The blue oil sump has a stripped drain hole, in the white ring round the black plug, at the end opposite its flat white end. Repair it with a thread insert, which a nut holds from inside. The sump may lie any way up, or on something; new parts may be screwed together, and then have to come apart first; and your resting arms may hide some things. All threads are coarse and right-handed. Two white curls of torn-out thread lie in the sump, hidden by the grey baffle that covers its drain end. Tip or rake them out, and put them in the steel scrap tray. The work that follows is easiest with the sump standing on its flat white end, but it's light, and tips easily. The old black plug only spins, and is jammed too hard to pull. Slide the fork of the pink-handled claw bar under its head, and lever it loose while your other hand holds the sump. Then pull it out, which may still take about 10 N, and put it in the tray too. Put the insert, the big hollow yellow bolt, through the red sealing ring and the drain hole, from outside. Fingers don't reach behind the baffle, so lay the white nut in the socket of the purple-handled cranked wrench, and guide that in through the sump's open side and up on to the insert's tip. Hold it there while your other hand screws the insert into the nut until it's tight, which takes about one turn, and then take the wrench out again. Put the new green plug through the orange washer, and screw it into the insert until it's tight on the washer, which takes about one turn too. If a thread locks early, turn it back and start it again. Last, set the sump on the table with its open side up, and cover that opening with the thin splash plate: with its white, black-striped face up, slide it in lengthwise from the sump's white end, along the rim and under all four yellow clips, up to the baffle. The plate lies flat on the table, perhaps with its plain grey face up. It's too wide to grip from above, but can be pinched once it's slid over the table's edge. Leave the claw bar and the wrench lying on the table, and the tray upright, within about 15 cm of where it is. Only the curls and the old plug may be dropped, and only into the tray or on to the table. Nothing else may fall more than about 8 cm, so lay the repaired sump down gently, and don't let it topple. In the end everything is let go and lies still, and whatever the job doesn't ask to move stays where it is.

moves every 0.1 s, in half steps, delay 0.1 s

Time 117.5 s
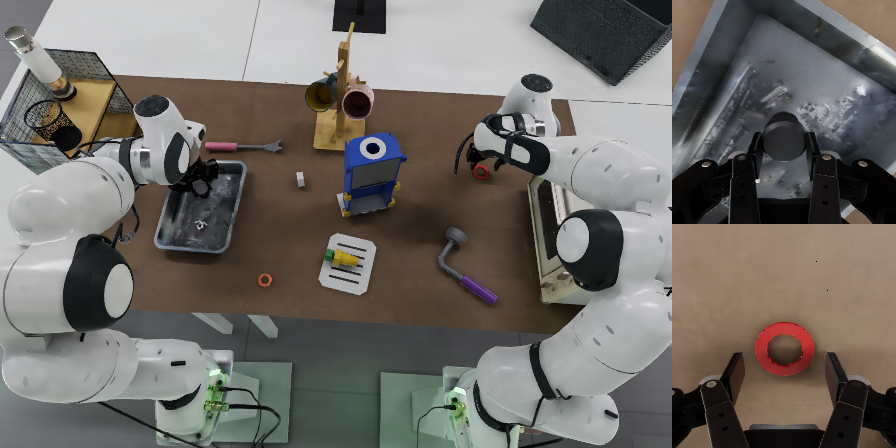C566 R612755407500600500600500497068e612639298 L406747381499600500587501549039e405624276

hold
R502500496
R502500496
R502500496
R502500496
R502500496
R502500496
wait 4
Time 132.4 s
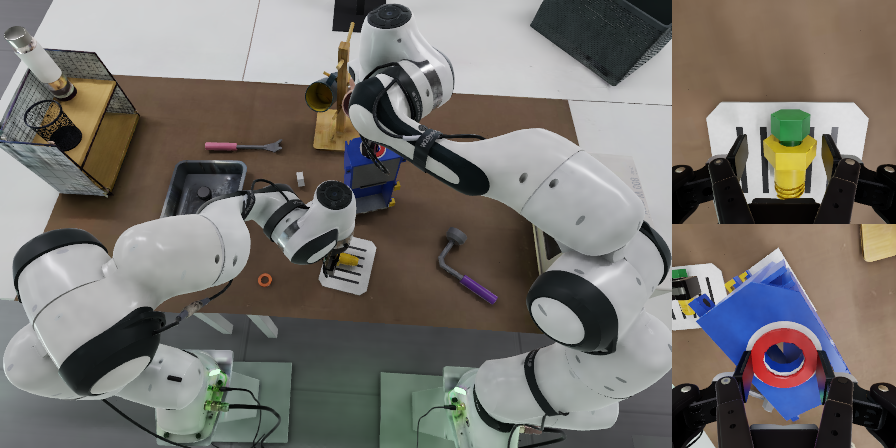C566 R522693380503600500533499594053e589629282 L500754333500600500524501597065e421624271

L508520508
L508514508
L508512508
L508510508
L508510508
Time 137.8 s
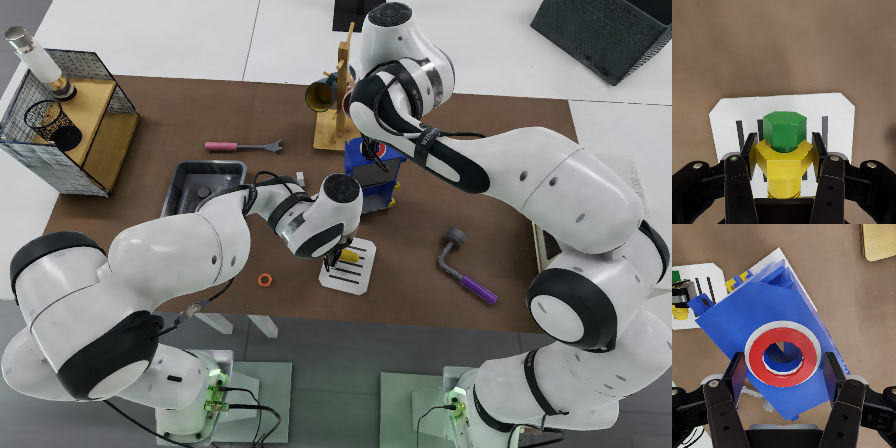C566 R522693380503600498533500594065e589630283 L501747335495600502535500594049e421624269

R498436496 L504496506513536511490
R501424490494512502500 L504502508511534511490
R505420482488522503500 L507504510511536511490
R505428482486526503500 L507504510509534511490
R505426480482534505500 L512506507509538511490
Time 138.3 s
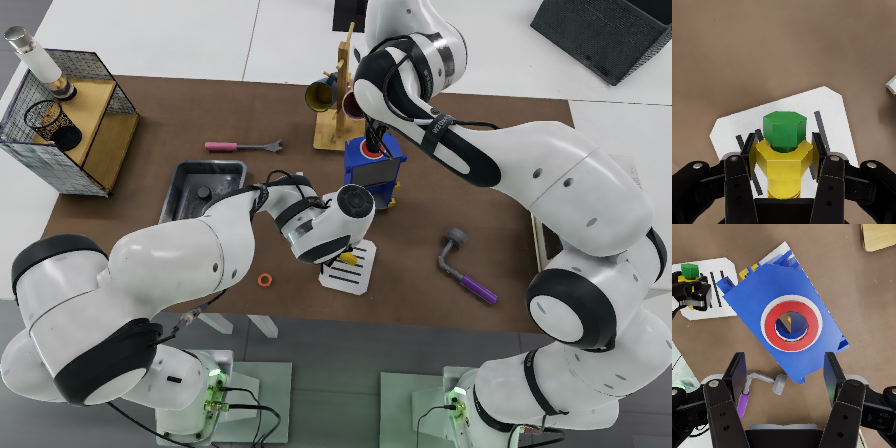C566 R524679377503600494538504592065e589630284 L500746336489599512556497583049e421624268

R505424478478542505500 L515508509511540513490
R503442484482536503500 L516508507509534511490
R503446484480540503500 L521508509509536511490
R503448480478544503500 L523508511509542513490
R506460474474550504500 L525508513511548517490
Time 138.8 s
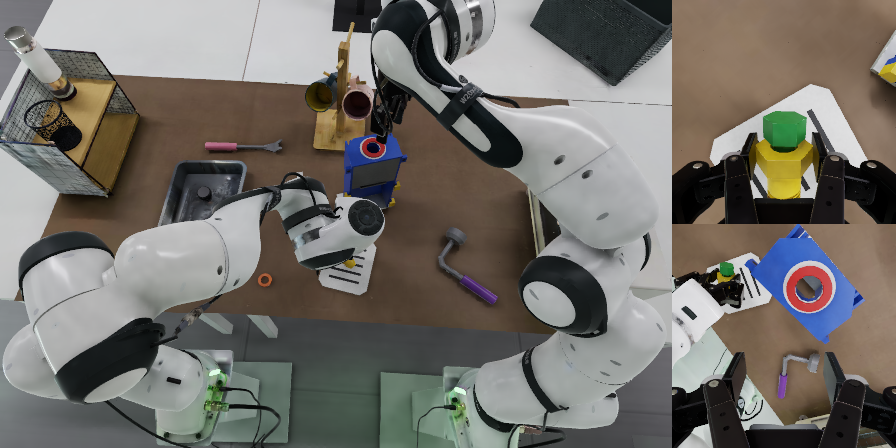C566 R527666371499598481556516581065e588633289 L501747337484596521573497568049e422624269

R508470473474554504500 L527508512511550517490
R510492473474554502500 L531508510511550519490
R512508473474556502500 L533506510513552519490
R516528471472556500500 L535506510513552519490
R522542467472556498500 L537506510513552519490
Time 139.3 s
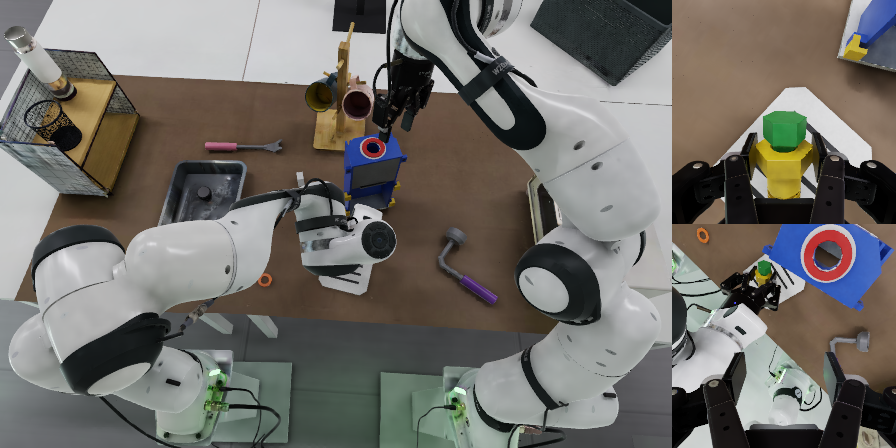C566 R528663365487593466576532557065e590634292 L504747339481591536591502542049e424625272

R528552462472558494500 L537506510513550521490
R528554460475558491500 L539506510513550521490
R526554462477560491500 L543506507513550521490
R524556464477560489500 L546506505511550521490
R526554464477562489500 L548504505513550523490
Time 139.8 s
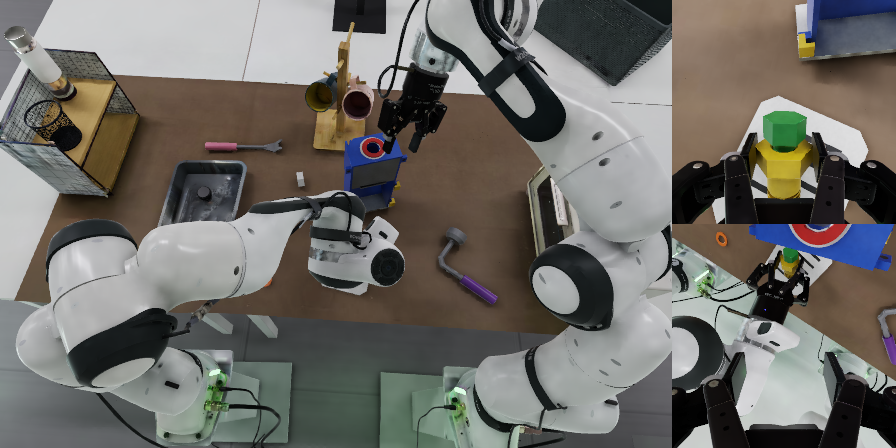C566 R532670359475584452588540525065e595631287 L508747342482584551598513514049e426626274

R524554466477562489500 L550504503513550523490
R524554468477562489500 L552504501513550523490
R524556468477562489500 L552504499513550523490
R524564470477562489500 L554504497513550523490
R524572470475562489500 L556504497516550525490
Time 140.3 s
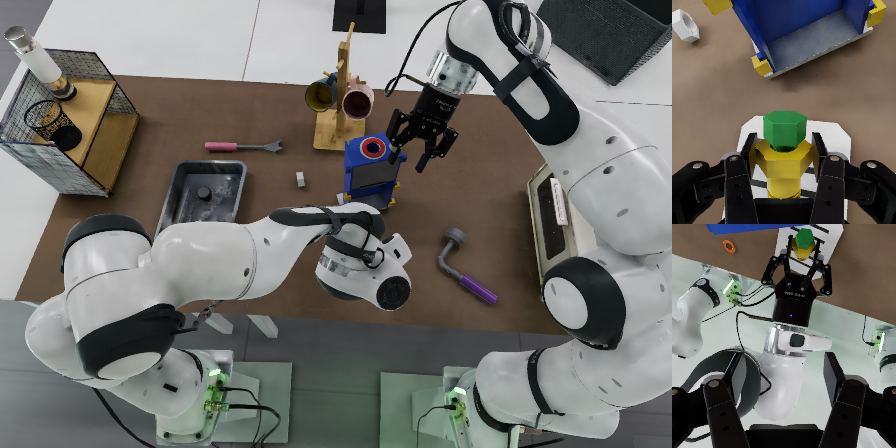C566 R535676354461575447591540490065e597627280 L515745343487576564595528486049e428628277

R524588472475560489500 L558504492516550525490
R522602473475560489500 L558506491515548523490
R519588479481548489500 L547508489509536517490
R517594481483544489500 L542508491509530515490
R517596483485542489500 L540508492509530515490
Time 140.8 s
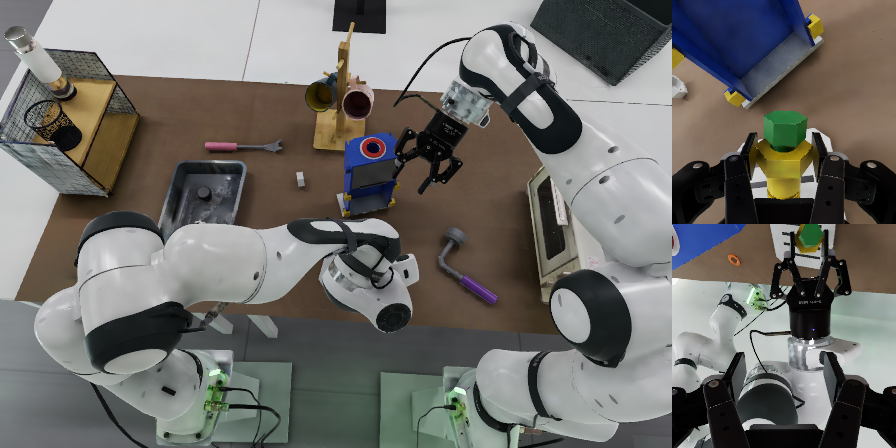C566 R537689351449567447585535462065e598625274 L522744343495567574584543467049e431629278

R517606485483542489500 L544508491509532515490
R517588487487536491500 L537510490505524512490
R517592487487536491500 L533510488505522510490
R517594487485536491500 L533510490505522510490
R517604487483538489500 L533510490507524512490
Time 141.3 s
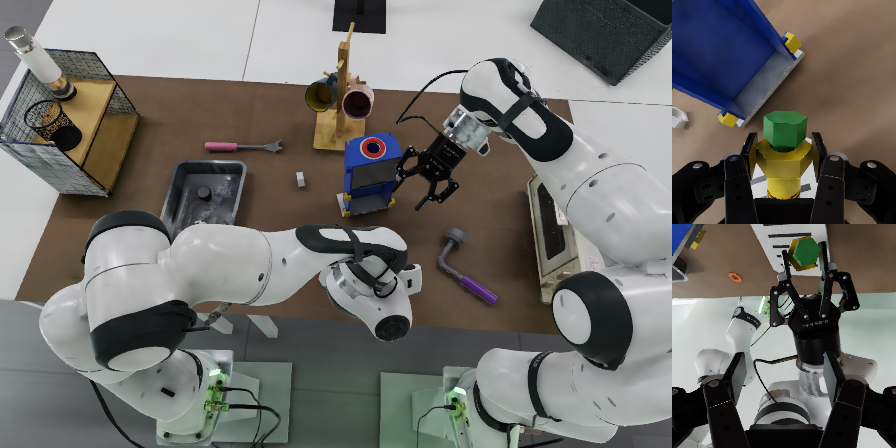C566 R538704349440562449578530445065e598625273 L526743343500562578576551459049e432629279

R517588487487534489500 L529512488505520510490
R517592489485534491500 L523514489500514506490
R517594491483534491500 L519516489498508504490
R517598491483536491500 L515514491498506502490
R517592491483532491500 L515514491498506502490
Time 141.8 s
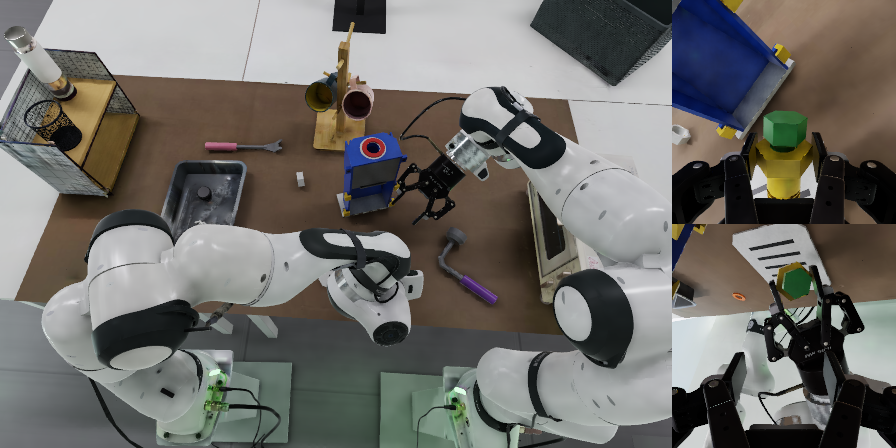C566 R540718348433558454569524432065e599625273 L528743343503560580571555456049e433630280

R509582489485528491500 L515516489498506502490
R503568490489522491500 L513514491
R499558490491520491500 L510512493
R499550488493516490500 L504506500
R499546488493514490500
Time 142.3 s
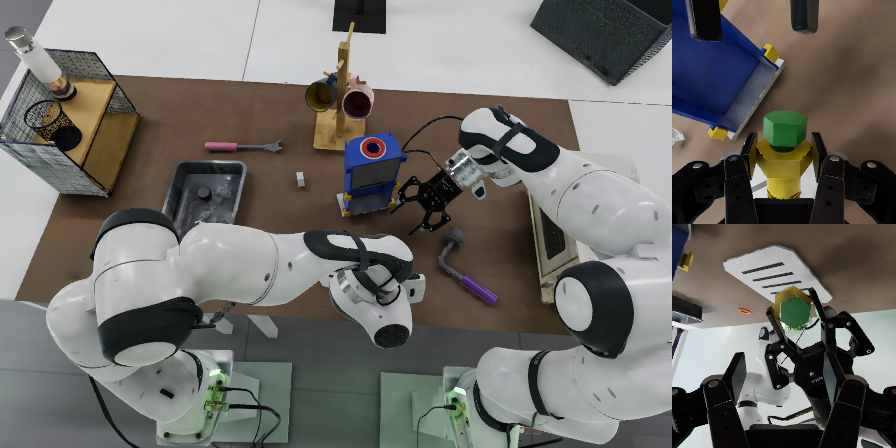C566 R540728346429555456562520424065e600626276 L530745341504561579569555454049e434631281

R499542490495514490500
R497542490495512490500
R497542490495512488500
R497542490495512488500
R500536492495512490500
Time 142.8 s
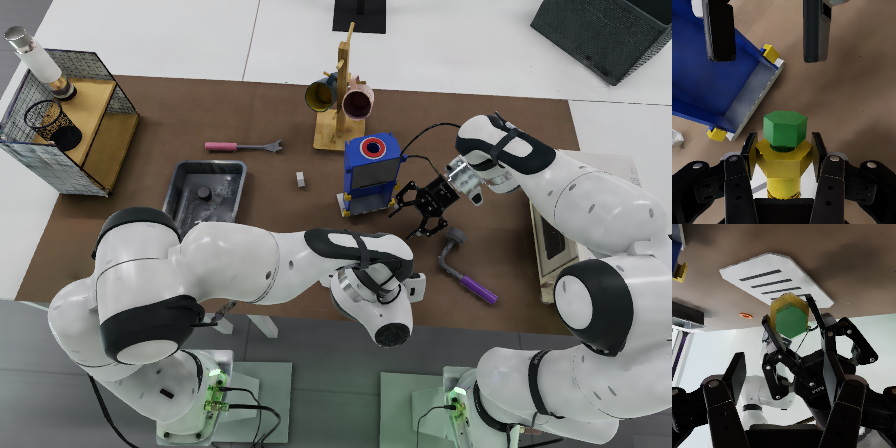C566 R538731345428555457560519422065e600626276 L530745342504561579569555454049e434631281

R502530492468532474500
R506526494439554458500
R506524496418570443500
R506524496408578437500
R506524496404582436500
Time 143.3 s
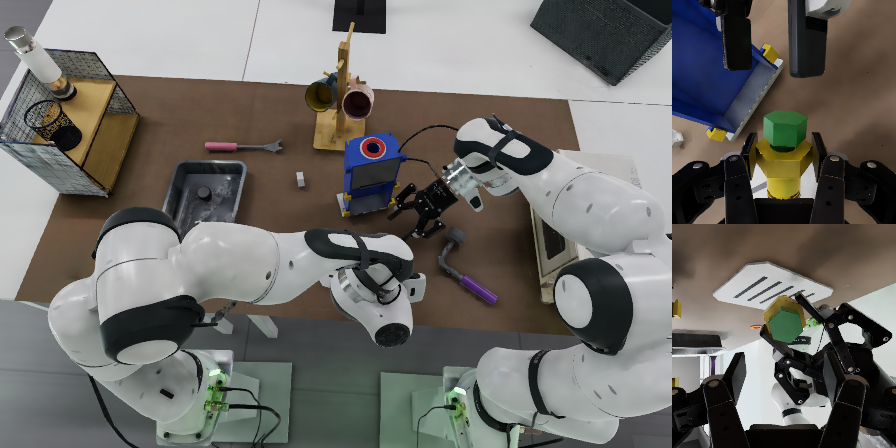C566 R538732345428554457538480410065e600626277 L530745342504561579569555454049e434631281

R508524496402584436500
R508524496400584434500
R510524495400584434500
R508522496400584434500
R508522496400584434500
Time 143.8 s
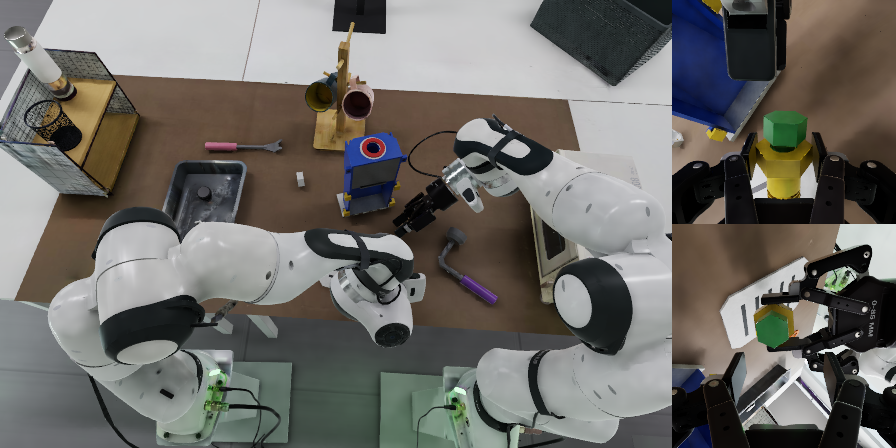C566 R538732345428555457480425437065e600626277 L530745342504561579569555454049e434631281

R508522496400586434500
R508522496400586434500
R508522496429562452500
R508522494458540468500
R508522496481522481500
